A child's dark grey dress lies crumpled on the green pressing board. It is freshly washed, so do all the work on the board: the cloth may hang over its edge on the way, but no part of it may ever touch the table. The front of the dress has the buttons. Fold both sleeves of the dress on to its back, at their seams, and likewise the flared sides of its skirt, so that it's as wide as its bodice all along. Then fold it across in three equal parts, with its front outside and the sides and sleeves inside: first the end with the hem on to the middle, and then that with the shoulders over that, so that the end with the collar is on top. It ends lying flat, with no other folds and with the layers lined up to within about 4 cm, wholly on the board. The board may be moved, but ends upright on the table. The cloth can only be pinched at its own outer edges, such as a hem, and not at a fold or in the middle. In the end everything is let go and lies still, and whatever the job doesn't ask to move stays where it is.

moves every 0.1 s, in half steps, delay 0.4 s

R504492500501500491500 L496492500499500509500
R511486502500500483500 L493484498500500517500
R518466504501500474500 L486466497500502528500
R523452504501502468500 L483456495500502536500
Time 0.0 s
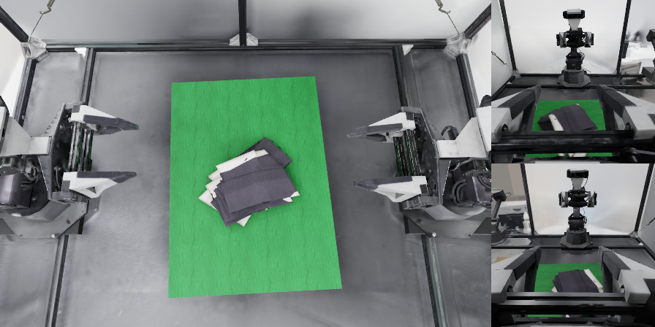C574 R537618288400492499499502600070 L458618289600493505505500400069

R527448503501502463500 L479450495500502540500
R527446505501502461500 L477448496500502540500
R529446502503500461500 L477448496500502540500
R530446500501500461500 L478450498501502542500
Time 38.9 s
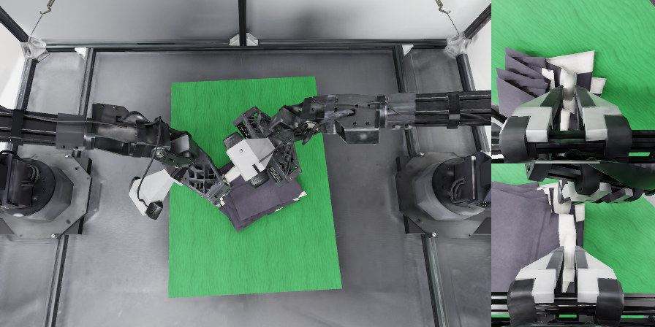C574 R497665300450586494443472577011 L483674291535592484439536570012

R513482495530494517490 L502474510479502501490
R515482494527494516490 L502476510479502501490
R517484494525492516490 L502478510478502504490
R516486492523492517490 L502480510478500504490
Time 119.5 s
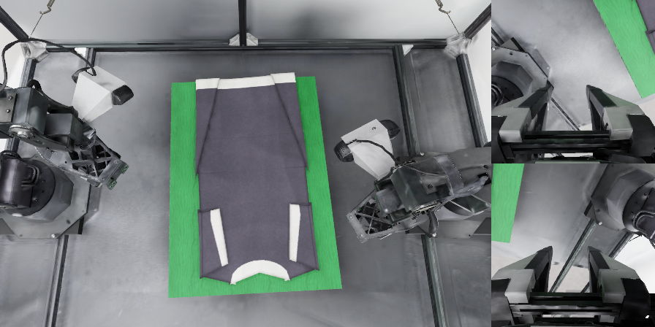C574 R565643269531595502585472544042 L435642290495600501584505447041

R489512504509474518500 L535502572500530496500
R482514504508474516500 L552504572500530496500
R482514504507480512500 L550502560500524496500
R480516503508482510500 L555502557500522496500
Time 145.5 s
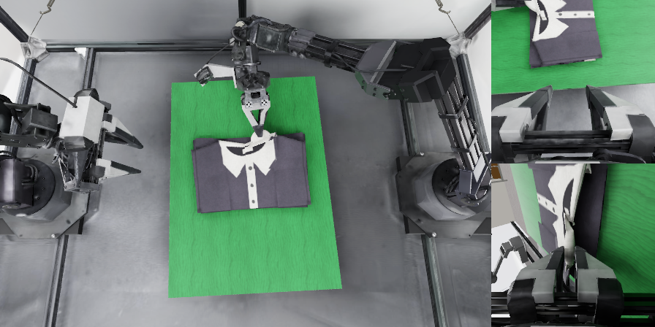C574 R507672318512562423498578562011 L450644293565576502501503400041

R500494500
R501496502
R500496500
R500496500
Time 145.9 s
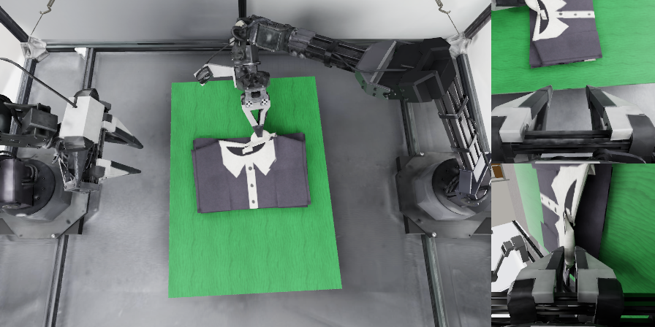C574 R507672317512561422497579561011 L450644293565576502501503400041

R500496500
hold
R500496500
R500498500500500500521
R500498500500500500521
R499496498501500502517
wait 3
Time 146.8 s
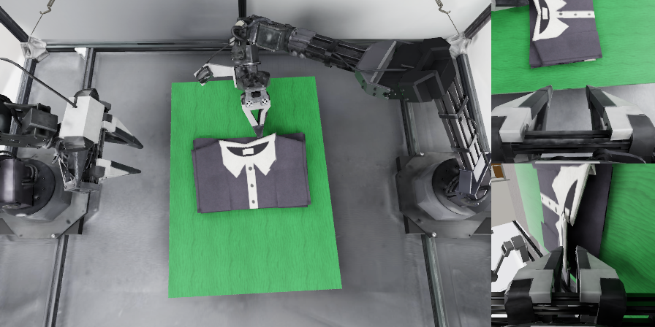C574 R507672317512561422497579561021 L450644293565576502501503400041

hold
R500498506
R502494510
R500472517
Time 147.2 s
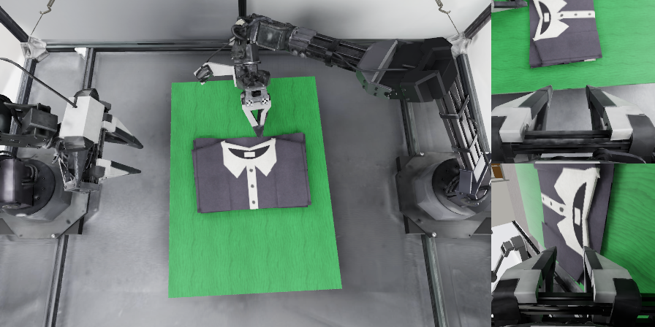C574 R507671317511561422496579561031 L450644293565576502501503400041

R498454522
R506456517503504501500
R514468508508506505500
R527460503516508513500
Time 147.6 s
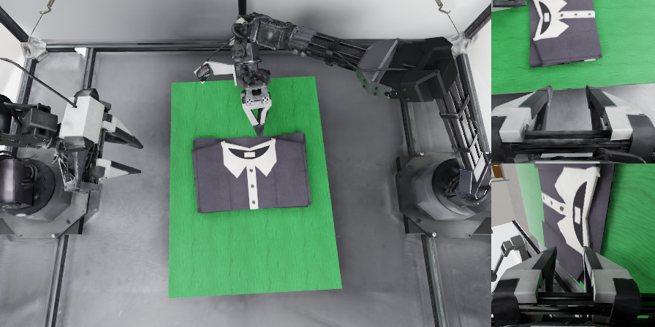C574 R507670318511561422496579561031 L450644293565576502501503400041

R539454503521510518500
R548450502524512519500
R550450503525514521500
R550450503525514521500
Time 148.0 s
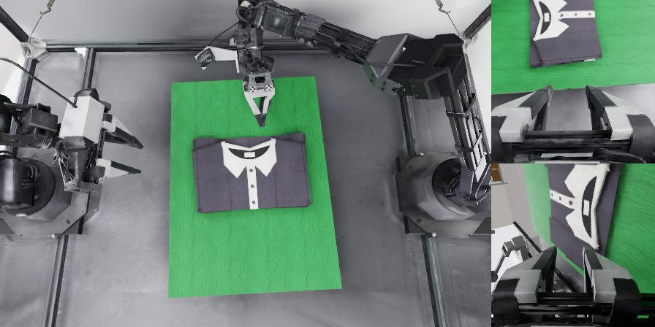C574 R508663321507564424495577564031 L450644293565576502501503400041

R549452501525514521500
R550454503524516519500
R549456501522514520500
R531478503515510512500
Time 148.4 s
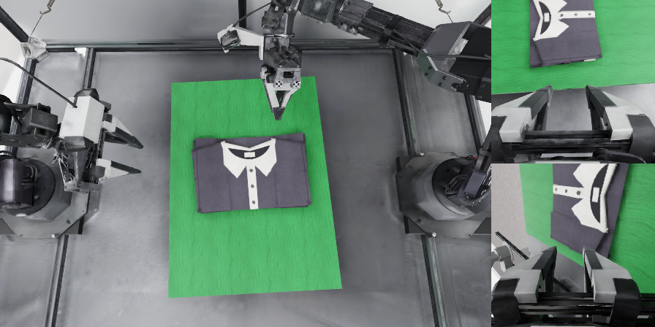C574 R516652321493575434489565575031 L450644293565576502501502400041

R514500503505506502500
R503516501
R501518502
R499518503
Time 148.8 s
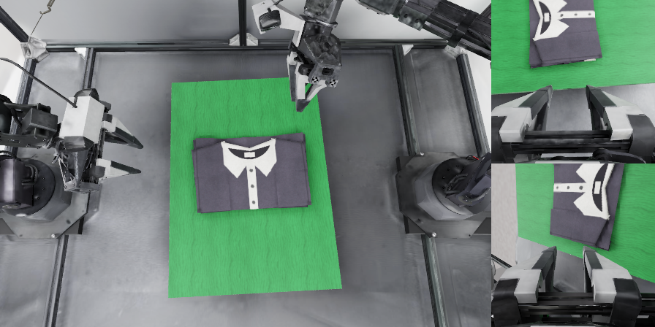C574 R524642321477581447487552585031 L450644293565576502501502400041

R499516503
R499516503
R499514503
R499510503
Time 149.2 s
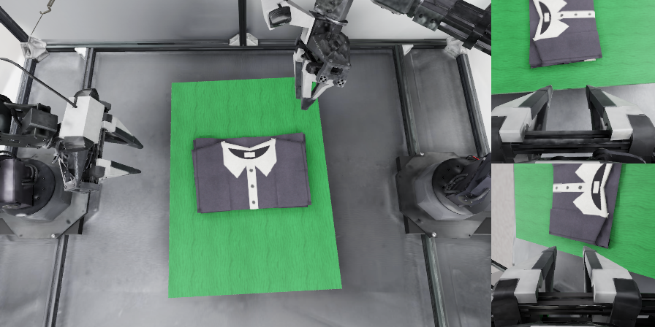C574 R525641321475582449488550586031 L450644293565576502501502400041

R498506501
hold
hold
hold
hold
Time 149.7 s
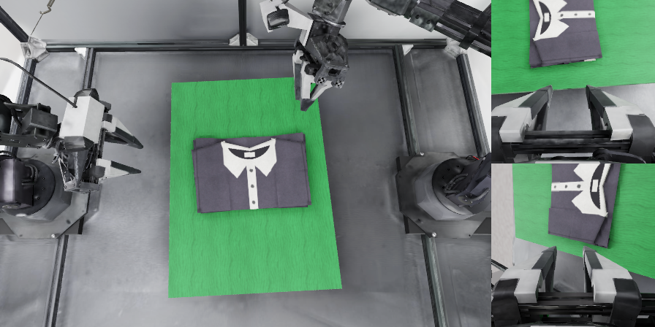C574 R525642322476582448488551585031 L450644293565576502501502400041

hold
hold
hold
hold
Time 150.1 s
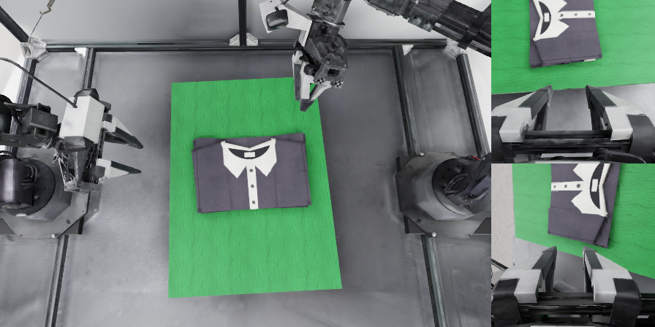C574 R525643322476582448489551585031 L450644293565576502501502400041

hold
hold
hold
hold
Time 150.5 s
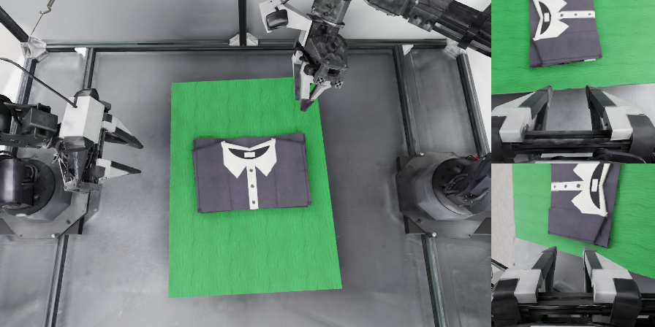C574 R525643322476582448489551585031 L450644293565576502501502400041

hold
hold
hold
hold
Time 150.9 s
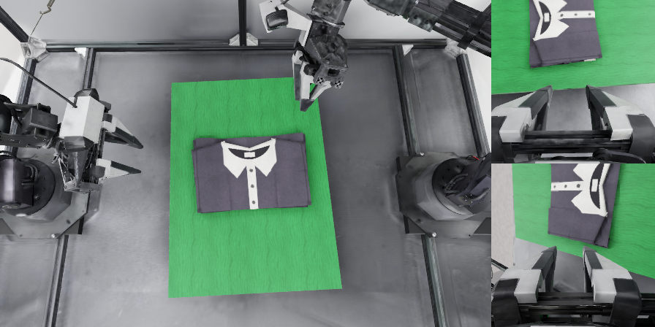C574 R525643322476582448489551585031 L450644293565576502501502400041

done
